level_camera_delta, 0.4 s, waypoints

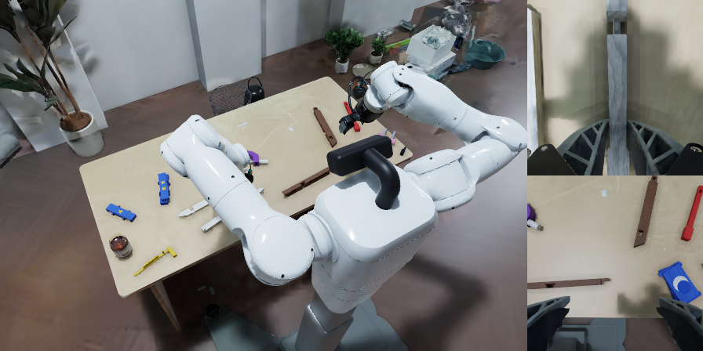R 297 843 872, -18 93 33, 87 0 49, 79. L -101 1080 711, 0 100 0, 65 0 -76, 14. Camera 1099, 0 78 62, 100 0 0

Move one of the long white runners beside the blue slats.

R500501500499501499500 L480470500500500500486
